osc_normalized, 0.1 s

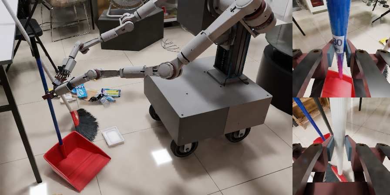R 830 -295 356, 56 63 -53, 64 -74 -20, 21. L 881 -50 454, 70 -49 -51, -57 -82 1, 19. Base. Camera 779 1176 1209, -28 -78 -56, -94 34 0

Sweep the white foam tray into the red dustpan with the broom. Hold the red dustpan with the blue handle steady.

[0.000, 0.000, 0.000, 0.000, 0.000, 0.000, 1.00, -0.011, 0.016, 0.001, 0.006, -0.005, -0.001, 1.00, 0.000, 0.000, 0.000]
